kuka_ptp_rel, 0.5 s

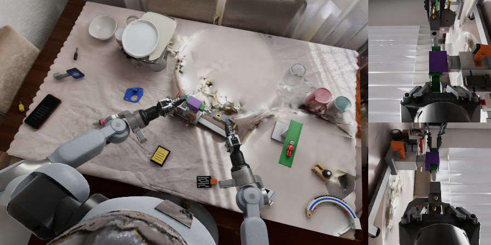R joints -81 68 5 100 -81 13 13, 460 -10 142, 77 64 1, -1 1 100, 29. L joints 89 -47 -16 -97 61 -13 -25, 477 181 145, 82 -57 1, 1 0 -100, 18. Camera 100 -12 1011, 31 16 -94, 46 -89 0

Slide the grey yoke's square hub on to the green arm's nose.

R: PTP_REL {A1 0.22, A2 0.86, A3 -0.72, A4 0.06, A5 -0.69, A6 -0.62, A7 -0.53}
R: GRIP(0.0)
L: GRIP(0.0)
